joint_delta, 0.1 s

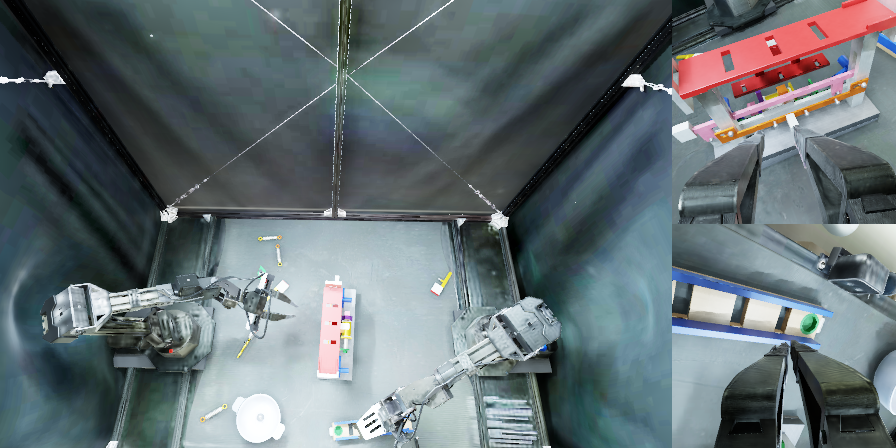R joints 29 8 24 7 32 -94, -236 -85 84, -28 34 -90, -42 79 44, 0. L joints 25 -24 58 80 -33 -47, 42 114 193, -17 -91 -38, -93 28 -25, 20. Camera -219 19 1244, 45 -2 -89, 1 -100 2

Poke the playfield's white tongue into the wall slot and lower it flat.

R513511476492554416500 L500500500500500500499
